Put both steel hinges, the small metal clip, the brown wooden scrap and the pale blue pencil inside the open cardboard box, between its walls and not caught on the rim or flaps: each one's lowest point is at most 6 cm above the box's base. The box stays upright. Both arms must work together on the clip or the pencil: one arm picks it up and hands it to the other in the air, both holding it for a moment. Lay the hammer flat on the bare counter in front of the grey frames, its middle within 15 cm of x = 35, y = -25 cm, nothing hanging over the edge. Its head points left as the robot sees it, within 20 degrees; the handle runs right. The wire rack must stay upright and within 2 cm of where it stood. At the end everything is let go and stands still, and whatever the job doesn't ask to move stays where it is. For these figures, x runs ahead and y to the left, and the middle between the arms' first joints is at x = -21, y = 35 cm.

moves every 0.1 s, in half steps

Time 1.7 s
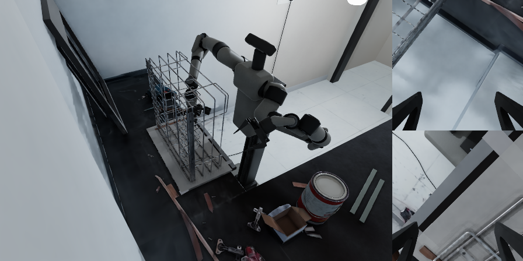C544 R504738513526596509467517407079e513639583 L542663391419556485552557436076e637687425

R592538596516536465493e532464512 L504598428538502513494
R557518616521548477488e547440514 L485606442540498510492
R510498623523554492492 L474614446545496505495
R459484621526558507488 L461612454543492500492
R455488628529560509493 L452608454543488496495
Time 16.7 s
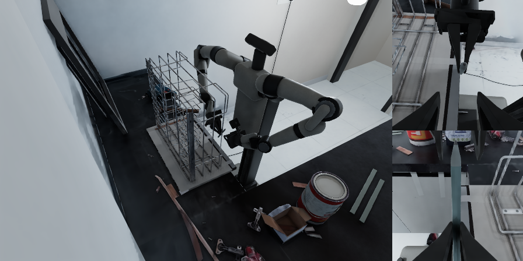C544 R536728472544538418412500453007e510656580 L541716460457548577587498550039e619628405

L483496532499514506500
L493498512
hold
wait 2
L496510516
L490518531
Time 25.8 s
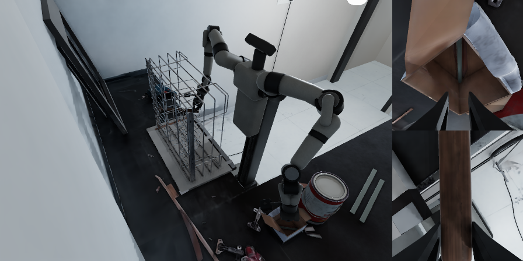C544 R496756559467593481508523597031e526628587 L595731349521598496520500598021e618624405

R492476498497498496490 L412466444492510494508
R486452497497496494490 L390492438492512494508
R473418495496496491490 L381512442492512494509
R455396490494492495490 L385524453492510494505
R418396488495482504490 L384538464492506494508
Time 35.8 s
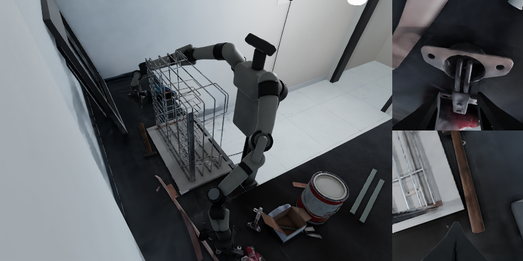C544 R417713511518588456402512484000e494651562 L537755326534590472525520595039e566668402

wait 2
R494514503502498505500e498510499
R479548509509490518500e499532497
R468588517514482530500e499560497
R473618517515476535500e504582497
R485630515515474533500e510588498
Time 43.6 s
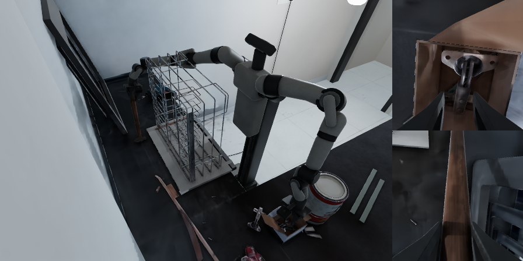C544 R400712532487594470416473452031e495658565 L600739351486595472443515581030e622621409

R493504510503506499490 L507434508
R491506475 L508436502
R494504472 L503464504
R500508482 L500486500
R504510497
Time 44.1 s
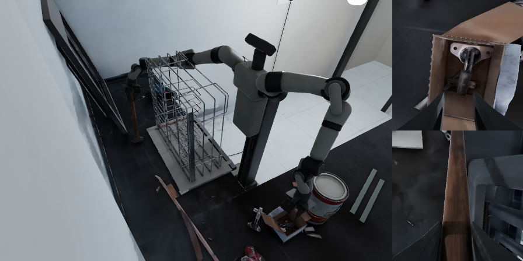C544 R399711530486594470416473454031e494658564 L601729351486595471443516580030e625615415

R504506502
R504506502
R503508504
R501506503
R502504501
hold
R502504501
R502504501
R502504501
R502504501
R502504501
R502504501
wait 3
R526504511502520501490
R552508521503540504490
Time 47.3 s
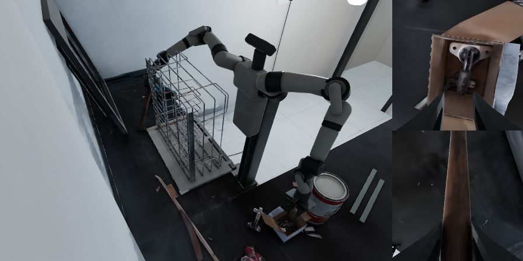C544 R422713558475596488403476507031e514631584 L601729352486595471443516581030e625615415

R469486477500504504490
R470490475
R484494483
R494494495
R493492496
R493492496
R493494496
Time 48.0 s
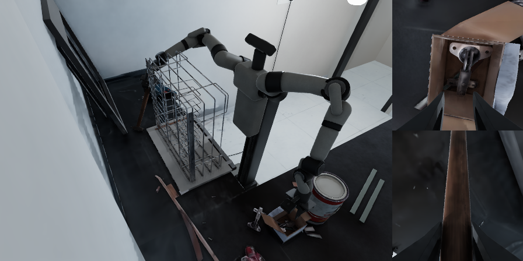C544 R419712555474596489404475508031e512633584 L601729352486595471443516581030e625615415

R495492497
R495494497
R495494497
R496494498
hold
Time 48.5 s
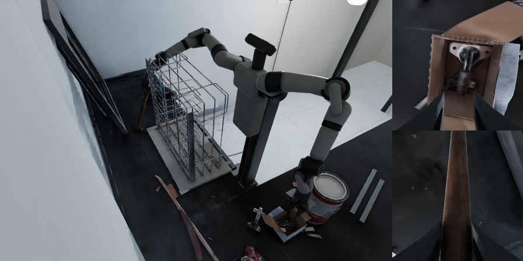C544 R418712555473596489404474508031e512633584 L601729352486595471443516581030e625615415

hold
hold
R517498498500508500490
R533498497500518500490
R549496501501526503490
R559498508501528503490
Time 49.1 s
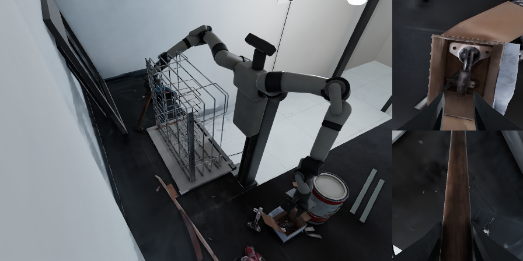C544 R425712554472596490406475521031e515629584 L601729352486595471443516581030e625615415

R559496525502528501490
R555496538502526501490
R555498545503526504490
R556498543503526504490
R557496537501524503490
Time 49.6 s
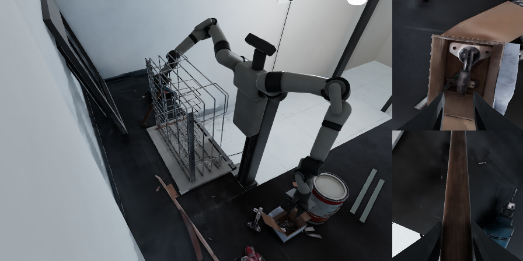C544 R439713560470595495412475541031e522620585 L601729352486595471443516581030e625615415

R557498537502524501490
R558496535501522503490
R561498534502522501490
R560496532504522502490
R558498528504522502490
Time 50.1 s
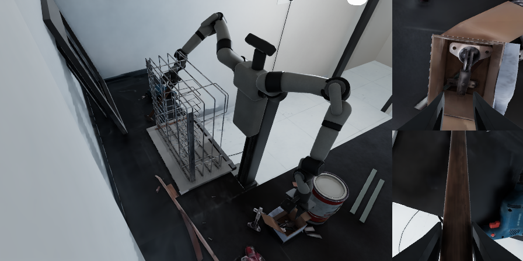C544 R455713567469595501423474559031e532612585 L601729352486595471443516581030e625615415

R549496523502516501490
R541496521502512501490
R502512496495506506490
R467526473489500512490
R438542492481486515490
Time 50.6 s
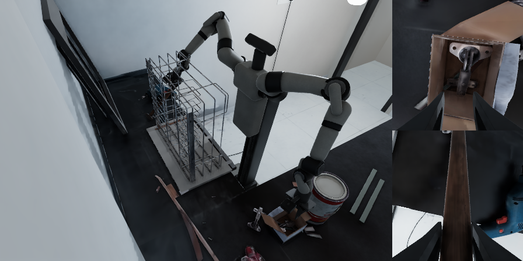C544 R456715566463593497428474564031e533612585 L601729352486595471443516581030e625615415

R432554525476474512490
R438554553479474505490
R444550550483480502490
R455544530484482501490
R462542516487484500490
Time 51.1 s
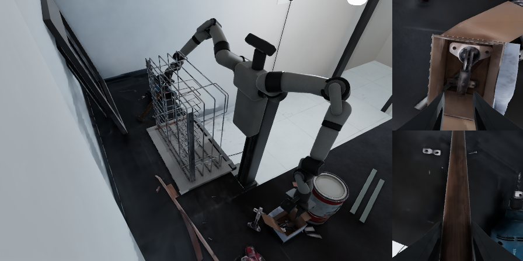C544 R438724576459587473419478554031e524621585 L601729352486595471443516581030e625615415

R486530506493490496490
R503520499
R513514498
R513512500
R513512500
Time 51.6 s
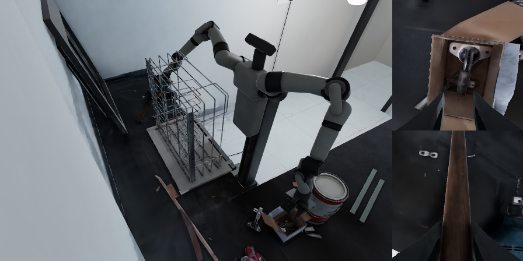C544 R436725577459586470417479552031e522624585 L601729352486595471443516581030e625615415

R511512501
R509508500
R506506501
R504504500
R504506500
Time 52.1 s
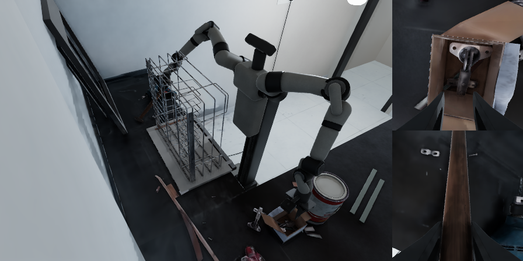C544 R437726577460587470417480552031e521625585 L601729352486595471443516581030e626615415

R503502499
R503504499
R503502499
hold
R493530510504500500490 L469494520502512510500
R484558518507498499490 L438488540502524522500
R484580518508500497490 L411490566504534531505
R486580513510502498490 L410496581507538531505
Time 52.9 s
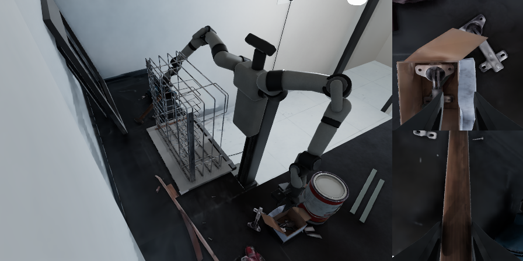C544 R436738580463589474416480550031e517632585 L587728361467592478458507591033e627613418

R488568510507502499490 L406508597511542531505
R490556506505504498490 L408514601511542531500
R491540509504504500490 L418520608513542527500
R492530507 L416520616513544527500
R492524507503504504490 L421518619515542528505
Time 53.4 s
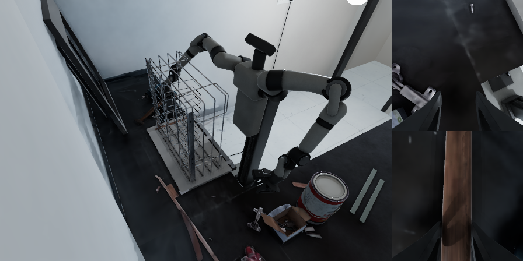C544 R436750581466591478416481550031e513641585 L566731387441581503495492600037e627616416

R490522506502504505490 L429518626517542527505
R490510506500504504516 L435514631520542526506
R490500506500502504516 L438510635519542528500
R487492507502502505515 L444504636521540529500
R486490506 L450500638521540529500
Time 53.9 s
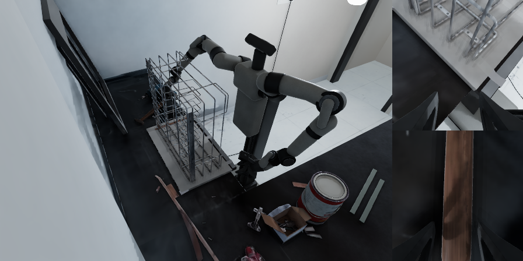C544 R437754581466591478416481551045e513643585 L550732419431562538534482592043e622625409

R487456507 L454492639522540532500
R487424507 L456486640523540533500
R481418490503482504500 L461480638524540535500
R471432473505460503500 L466474638524540535500
R469462452507448499493 L468470630523538537500
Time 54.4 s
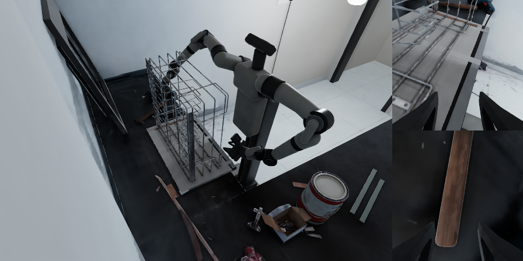C544 R435742579470592476408479534044e514637585 L539726453437530571570483569043e613641401

R473482440507444499493 L465464622522536539500
R475494437510442498491 L468466603520530535500
R476498447513444498500 L473466590517526532500
R476498447514444499493 L477472565513518527500
R479500446514444499500 L481476553511514522500
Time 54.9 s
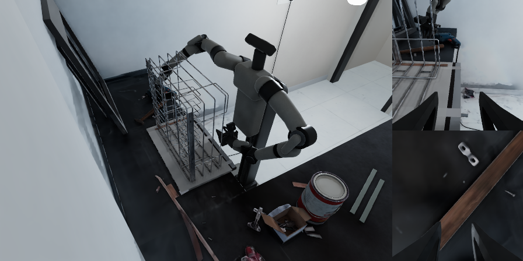C544 R431742566486596475403482485032e510642584 L532718474451505587587497549043e603656398

R481502445517446498494 L490490528508508511500
R480498444519446499500 L497496510504502505500
R480494444519448499500
R478492448518452500500
R480492456515458501500
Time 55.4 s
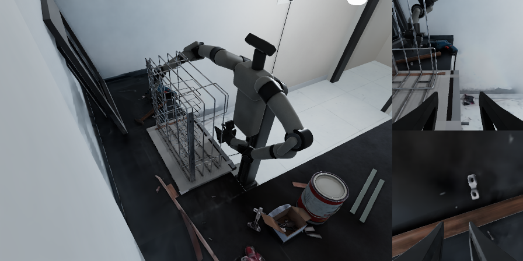C544 R428743553500600491424494436026e505652579 L531716478454499589589501546043e601660398

R483494459515464501500
R485492469513472500500
R484490471511478501500
R486488484505488503500
R489488492
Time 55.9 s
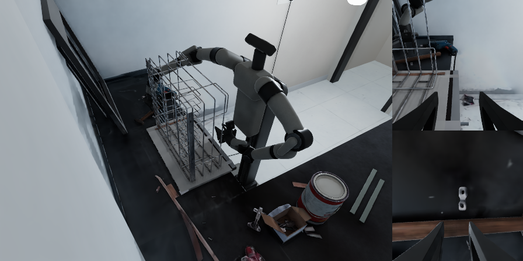C544 R427744547502600501438502421026e501656574 L531716478454499589589500546043e601660398

R491490500
R490490502
R490488502
R490488502
R493490501
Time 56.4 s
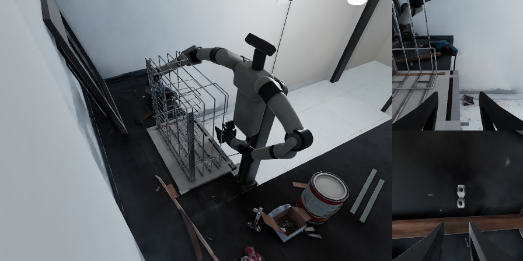C544 R426743547501600501438501421026e501656574 L531716478454499589589500546043e601660398

R496496500
hold
hold
hold
hold
R497524492
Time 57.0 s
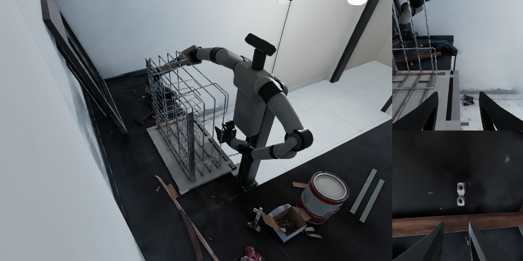C544 R425743548500600501438501421026e501657574 L531716478454499589589500546043e601660398

R495550488
R499562484
R508564484
R507548490
R503534495
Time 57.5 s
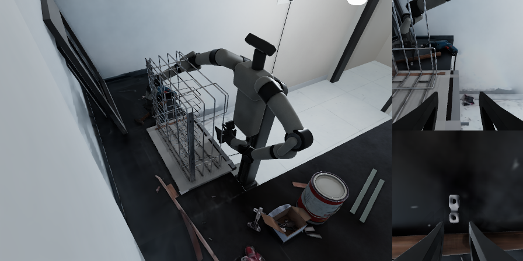C544 R424753546500600501438501421026e499664570 L531716478454499589589500546043e601660398

R502524496
R504522497
R505522496
R505520496
R504516497498502499495
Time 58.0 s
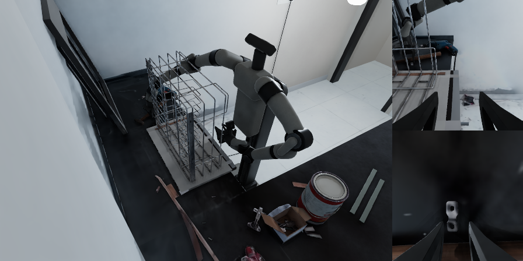C544 R424757545500600501438501421025e499666568 L531716478454499589589500546043e601660398

R504510497498502499495
R503506499498500499495
R503506499500500500495
R504506497500500500495
R504506497500500500495
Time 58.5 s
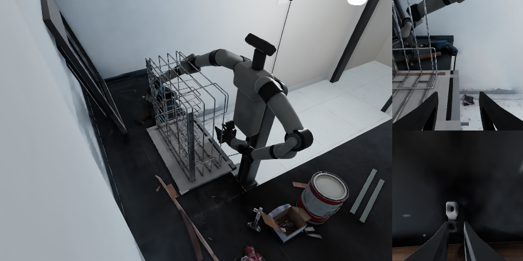C544 R424757546500600501438500422016e499667568 L531716478454499589589500546043e601660398

R503504499500500500495
R503504499500500500495
R503504499500500500495
R502504501500500500495
R504504502501500498495
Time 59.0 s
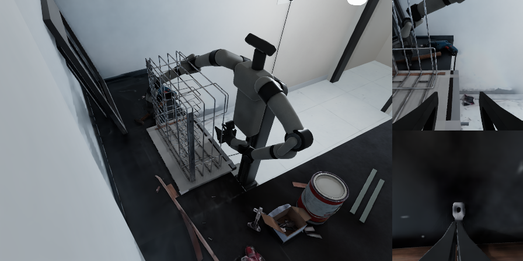C544 R424757545499600500437500422001e499667568 L531716478454499589589500546043e601660398

R504504502
hold
hold
R503502499500500500509
R519480508496498495500
R536460517490496493500
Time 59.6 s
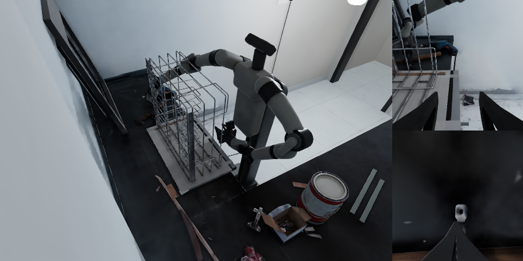C544 R427756544502600497439499421000e500665570 L531716478454499589589500546043e601660398

R570448539482492486500
R591444555475490482500
R614458553473496479500
R626468539473500474500
R632472520471504473500
